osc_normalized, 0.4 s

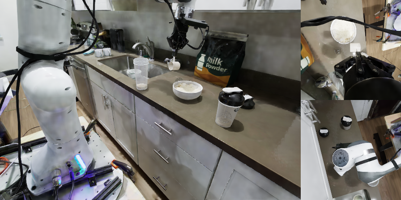R 606 54 234, -17 6 -98, -96 22 17, 3. Camera -23 -494 432, 55 66 -51, 77 -64 0

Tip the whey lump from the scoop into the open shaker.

[-0.048, 0.254, 0.128, -0.001, -0.005, 0.005, 0.99]
